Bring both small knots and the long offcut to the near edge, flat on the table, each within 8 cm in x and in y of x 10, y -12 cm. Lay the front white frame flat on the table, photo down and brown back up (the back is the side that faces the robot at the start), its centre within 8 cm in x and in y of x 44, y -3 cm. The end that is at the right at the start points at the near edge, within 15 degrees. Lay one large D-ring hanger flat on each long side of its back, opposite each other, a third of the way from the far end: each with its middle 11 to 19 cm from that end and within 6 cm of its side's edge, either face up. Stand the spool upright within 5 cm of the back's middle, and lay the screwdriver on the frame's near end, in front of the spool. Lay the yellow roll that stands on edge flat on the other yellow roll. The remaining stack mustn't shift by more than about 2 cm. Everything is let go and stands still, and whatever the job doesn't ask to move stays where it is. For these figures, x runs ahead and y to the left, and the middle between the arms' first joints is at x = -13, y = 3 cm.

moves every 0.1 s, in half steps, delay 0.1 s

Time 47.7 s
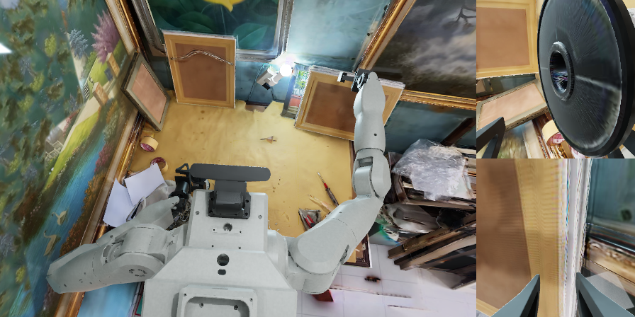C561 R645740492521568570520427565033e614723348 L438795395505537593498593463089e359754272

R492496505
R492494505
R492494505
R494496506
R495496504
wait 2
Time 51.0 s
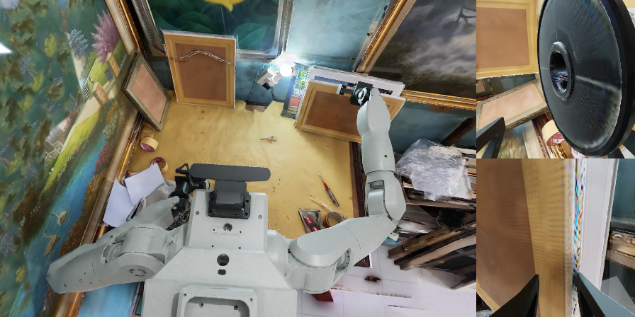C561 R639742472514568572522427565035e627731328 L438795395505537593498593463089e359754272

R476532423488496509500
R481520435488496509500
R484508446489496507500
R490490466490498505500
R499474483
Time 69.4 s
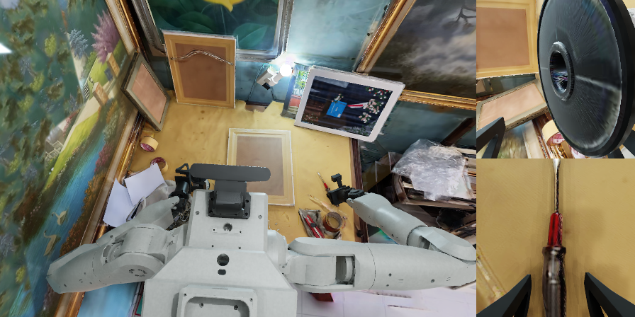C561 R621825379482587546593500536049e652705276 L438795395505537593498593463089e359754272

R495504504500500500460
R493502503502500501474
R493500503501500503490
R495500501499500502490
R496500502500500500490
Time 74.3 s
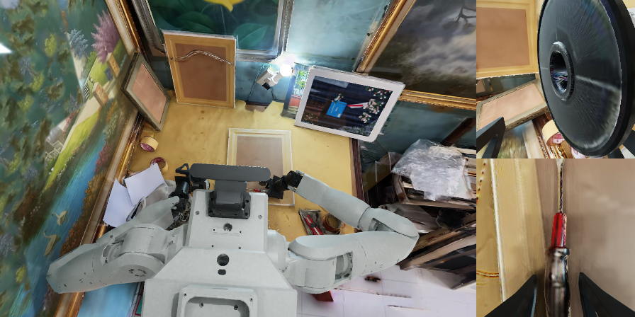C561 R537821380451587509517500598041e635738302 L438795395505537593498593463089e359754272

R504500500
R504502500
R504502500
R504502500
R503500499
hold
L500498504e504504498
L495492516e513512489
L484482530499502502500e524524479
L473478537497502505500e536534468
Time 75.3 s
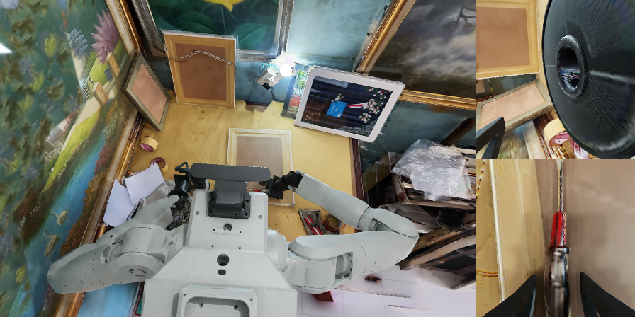C561 R537822380451587509517500598041e635738302 L436792399506537593496593463089e361756270

L455488532493500508500e544538459
L437496523489498510500e547538453
L420504513487494513500e548534452
L417510502486492515500e543528456
L429516494486492512500e536522463
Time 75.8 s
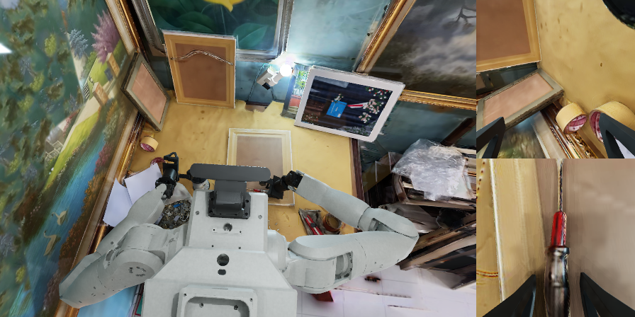C561 R537822380451587509517500598041e635738302 L419788406499544590487589456089e370763262

L454514491490496508500e524514475
L483510494e513506487
L499508495
L501504498
L501504498
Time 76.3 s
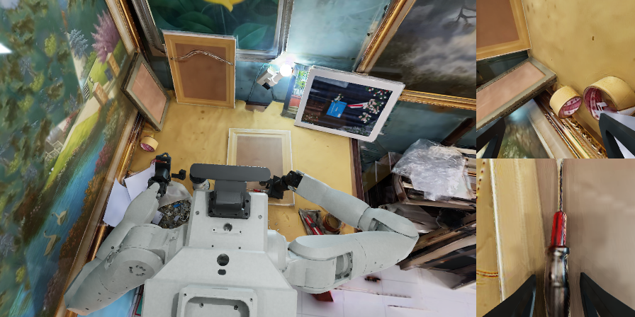C561 R537822380451587509517500598041e635738302 L413789406495548588484586452089e373766258

L501504498
L501504498
L501504498
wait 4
L496500502e503502502
L488498512502498501500e509510505
L478494524502496504500e519518511
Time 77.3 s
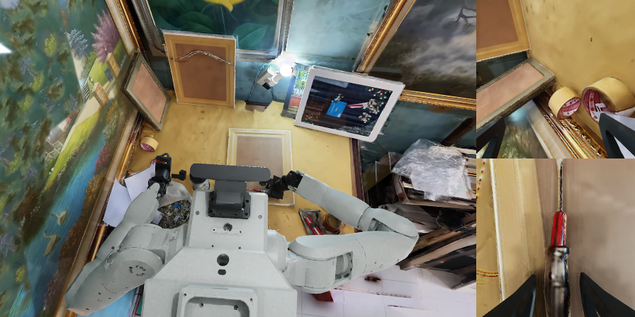C561 R537822380451587509517500598041e635738302 L413790405495548587484586452089e375767259

L466490540504494505500e530528520
L458484554506492506500e538536530
L450482561506492506500e548542536
L447486561504492505500e554544542
L444490562504490505500e561544546
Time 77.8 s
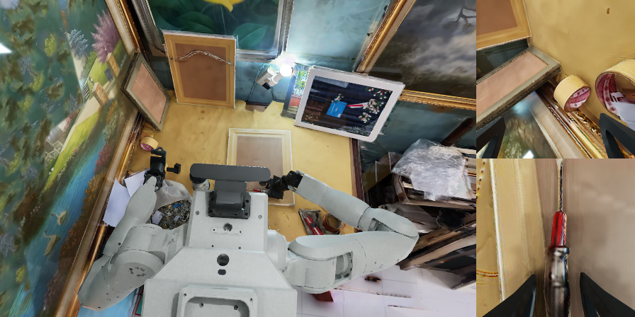C561 R537822380451587509517500598041e635738302 L401789416488546588481586453089e384774264

L444494562501488505500e564544553
L444498558498488503500e568542557
L447500557498490503500e569538560
L453504551497490501500e569534560
L461512546494490499500e567528559
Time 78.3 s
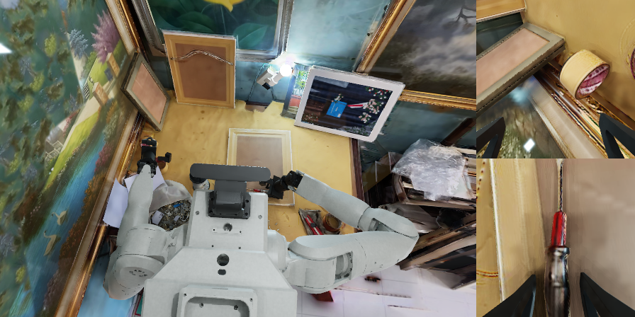C561 R537822380451587509517500598041e635738302 L387790429478547585480584449089e399783276

L469514540494492499500e565524558
L476514537494494499500e559518554
L483514532495494497500e551514547
L489514526495496497500e544510540
L493508519e533506531
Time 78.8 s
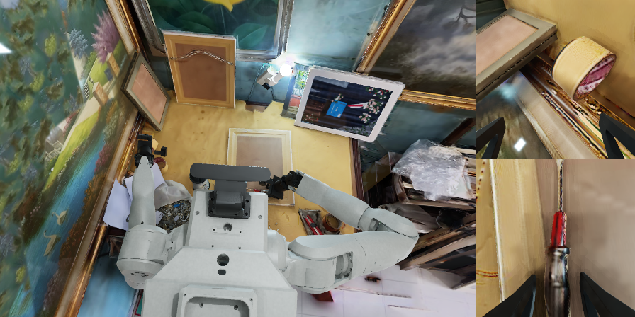C561 R537822380451587509517500598041e635738302 L381796436474553581483580442089e412788287

L496502511498498499500e519504519
L499498506e507500511
L497494505
L498494503
L498494503
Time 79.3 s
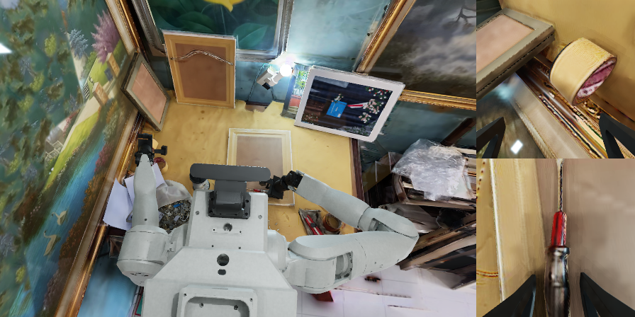C561 R537822380451587509517500598041e635738302 L380796438473554580484579441089e415789290

L498494503
L498494503
L499496502
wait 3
L489518510500502500494
L483538520500504500494
L479546527498502499488
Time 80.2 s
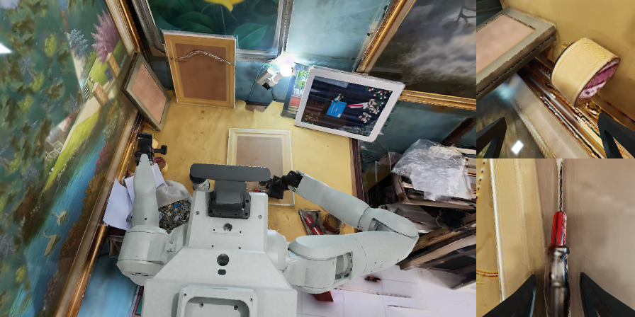C561 R537822380451587509517500598041e635738302 L379800439474554580484580442083e415788291

L484536527498502499488
L491514523502502501488
L496508523502502501488
L498510522500500500488
L496512523500500500491
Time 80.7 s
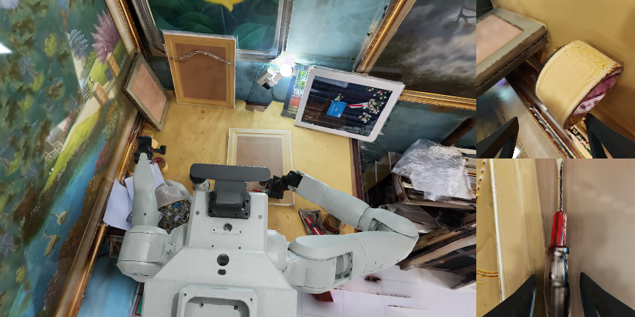C561 R537822380451587509517500598041e635738302 L377806445475555580484579441058e414788295

L496504514
L496504511
L496506511
L496508514
L495504516
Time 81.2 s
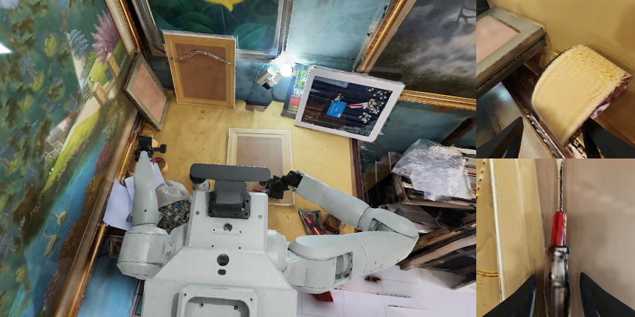C561 R537822380451587509517500598041e635738302 L376808448475554580484579441055e414787298

L495504516
L496502511
L497500505500500500494
L499498502500500500494
L499498502500500500488
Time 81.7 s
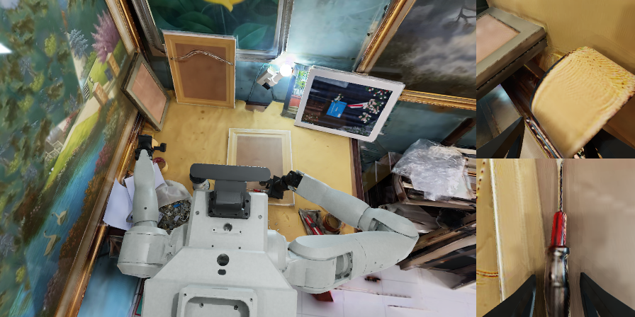C561 R537822380451587509517500598041e635738302 L375809449475554580484579441049e414787300

L499498502500500500488
L499498502502500501488
L499498502502500501488
L500500500500500500488
L500502500500500500488
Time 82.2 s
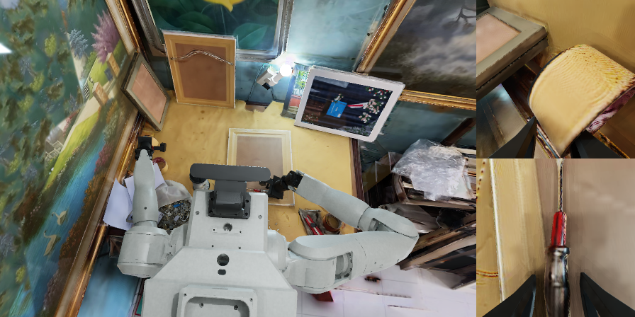C561 R537822380451587509517500598041e635738302 L375808450475554581484580442025e414787301

L501502498500500500488
L499504497498500499488
L499504497498500499491
L499504497498500499493
L500502500500500500494
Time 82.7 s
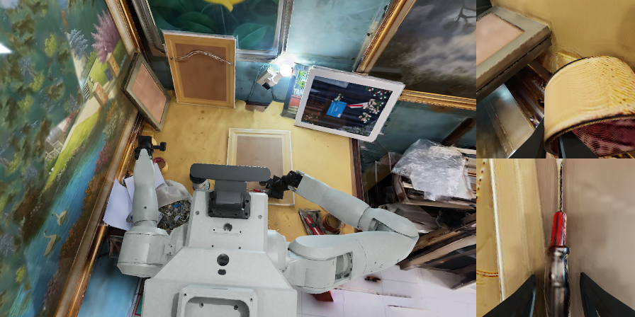C561 R537822380451587509517500598041e635738302 L375808450475554581484580442009e414787301

L500502500500500500495
L500502500500500500495
L500502500500500500504
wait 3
L512460496492506505500
L522418490484510511500
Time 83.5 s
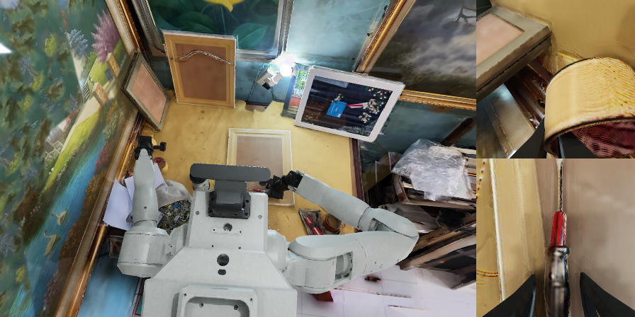C561 R537822380451587509517500598041e635738302 L376808449475556579484578439009e413786301

L531400488481516516500
L530400492484518516500
L526442483481518516500
L528478477478518517500
L531500472475518518500
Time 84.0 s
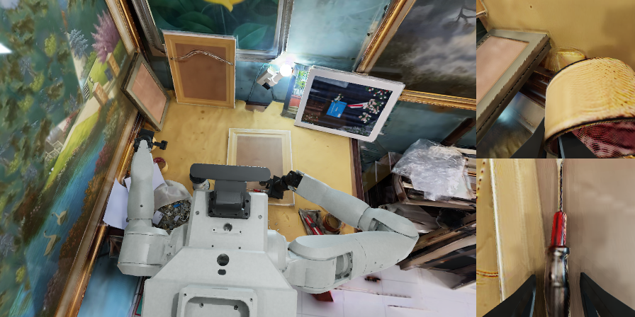C561 R537822380451587509517500598041e635738302 L383793444478569569464560428009e406784302

L530508469475518518500
L527504470475520518500
L526500472476520516500
L525500473476518516500
L528500473476518516500
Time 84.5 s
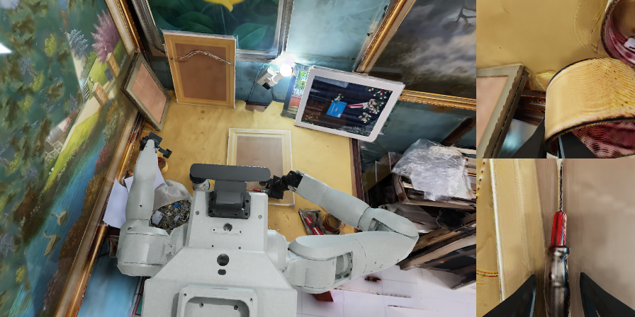C561 R537822380451587509517500598041e635738302 L390799435476582552445533423009e401782302

L531502472476518516500
L532496475478518517500
L528498477478518517500
L528500480480518514500
L518496490488512509500
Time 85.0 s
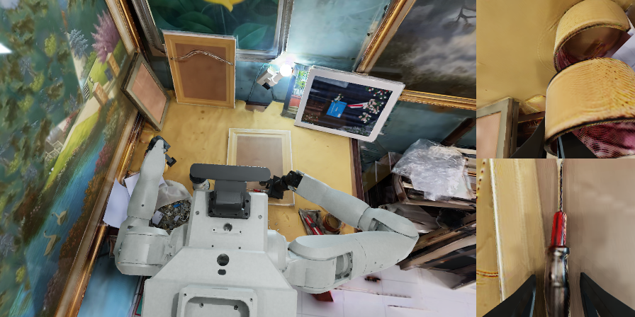C561 R537822380451587509517500598041e635738302 L398803426471589536431506428009e398781303

L508500498495506504500
L502506504e479490504
L502510504e476488502
L499510502499502502500
L499506502
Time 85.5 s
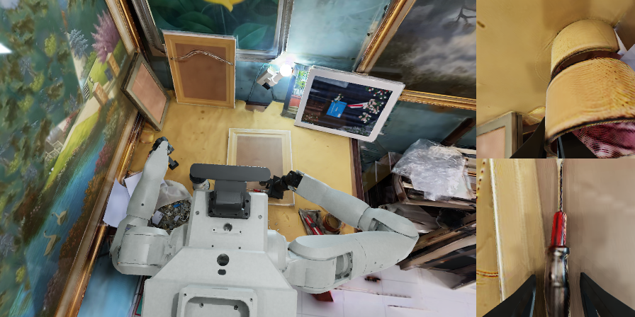C561 R537822380451587509517500598041e635738302 L400806425470589534428502430008e396780303

L502508504
L503508502501502503500
L502504501
L502500504500502500520
L500498504501500498520e487494502
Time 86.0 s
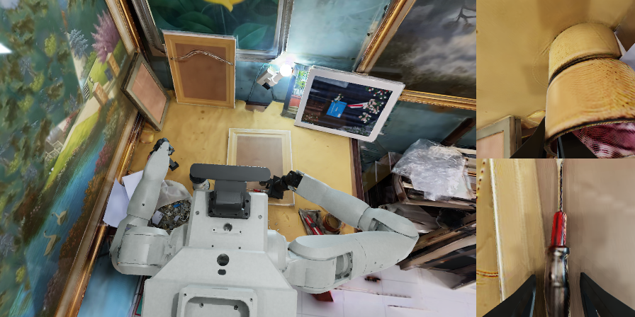C561 R537822380451587509517500598041e635738302 L400808425469589533428501431014e396780303

L500496504503500499514e487494502
L500494504
L502494504
L502494504
L503496502
hold
R497454498502492497500 L511456490507498492500
R495410497504482493500 L519414481512494484500
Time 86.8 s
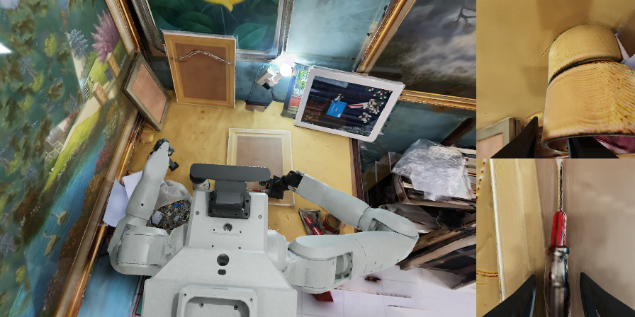C561 R537821379451587508516500599041e635738302 L400808425470589534428502431027e394779302

R474408496507476492500 L496414495519492476500
R461426511514476492500 L472448511524492472500
R442462496510474492500 L454476514522490471500
R428480480506472494500 L452482511519488472500
R423486477505472496500 L455478517520490470500
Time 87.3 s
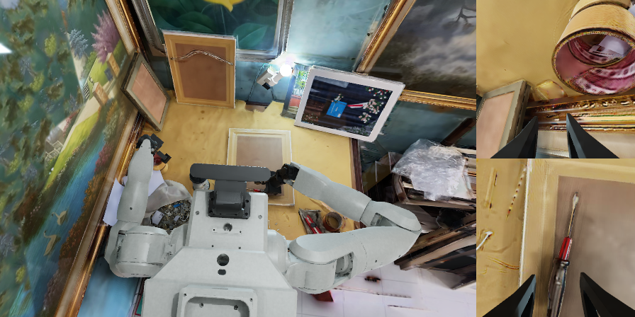C561 R528806376457590502493494600041e635734309 L392789428488585551438534429027e392779299

R426484483506474494500 L454474519520490470500e494498487
R429480490509474493500e461526549 L473490510510494483500e495498492
R425478492510474495500e458526550 L492506498
R425482485508474495500 L507510497
R425484481506474494500 L502506497
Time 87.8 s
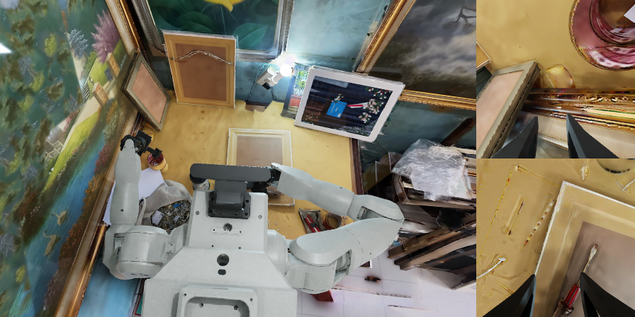C561 R511805370463593496470492595041e626740320 L386785431496581559447548430027e391779297

R427482486509474493500 L501504498
R425480490509474493500 L501506498
R426480488509474493500 L499504497
R424482487508474495500
R426482488508474495500
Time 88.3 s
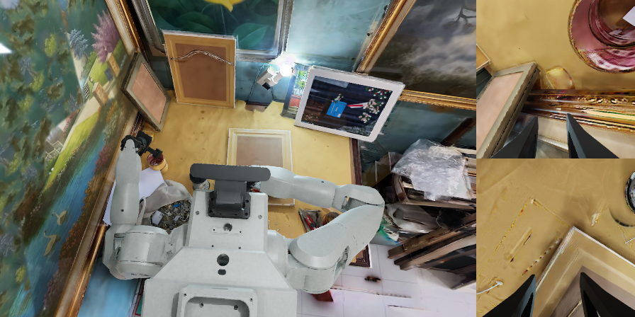C561 R495802365470595493448490585041e614743334 L386786430496581559447548430027e391779297

R427484486509474493500
R426484488509474493500e429514553
R426484488508474495500e425516548
R422488486508476495500
R427492482506474494500
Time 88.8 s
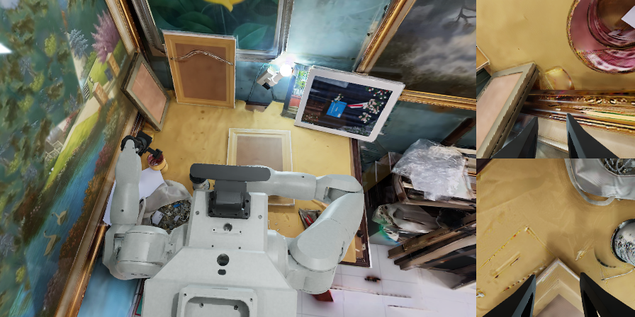C561 R479800360478597492431490572041e598745346 L386786430496581559447548430027e391779297

R424490487508474495500
R424486491508474495500e416510538
R425488490509474493500e413514532
R422494481508476495500
R423496477505476496500
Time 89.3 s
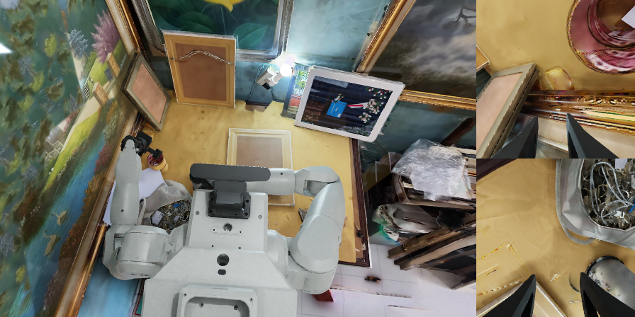C561 R462799356485599494417490555041e579746356 L386786430496581558447548430027e391779297

R426496479504474493500
R425490490508476495500
R422486493509476496500
R427492486509474493500
R428496485507474492500e408496513
